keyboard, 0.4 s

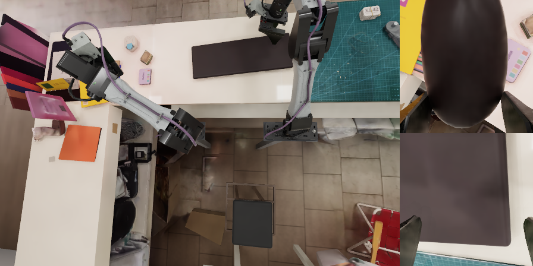R 183 808 525, -26 95 -18, 12 21 97, 86. L -442 621 317, -45 60 66, 86 10 50, 59. Camera 856, -16 98 13, 99 16 0

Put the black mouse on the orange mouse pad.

L> d1 w1 x41
